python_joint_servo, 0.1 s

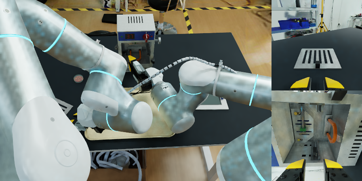R joints -68 58 -34 110 140 49 -69, 835 19 116, 92 38 -1, -1 0 -100, 32. L joints 138 34 -2 126 116 -7 110, 584 263 31, 41 75 -52, 88 -48 0, 22. Camera 76 26 857, 62 -3 -79, -4 -100 1
right.servo_j([-1.180, 1.015, -0.599, 1.929, 2.450, 0.862, -1.203])
right.gripper.move(0.032)
left.servo_j([2.406, 0.596, -0.032, 2.191, 2.018, -0.117, 1.912])
left.gripper.move(0.022)

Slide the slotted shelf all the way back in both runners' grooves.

left.servo_j([2.407, 0.594, -0.029, 2.187, 2.019, -0.116, 1.910])
